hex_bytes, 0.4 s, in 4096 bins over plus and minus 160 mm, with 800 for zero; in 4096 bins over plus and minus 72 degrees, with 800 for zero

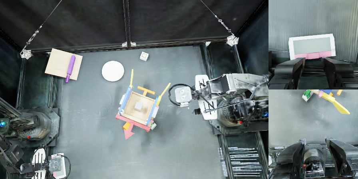R 213 706 176, -21 98 -2, -8 0 100, 44. L -396 957 -56, 19 98 -4, 14 -7 -99, 35. Camera 981, -1 95 32, 100 1 0

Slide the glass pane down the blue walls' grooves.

80080080080080080055E7FE8008108067FF7FD7B5
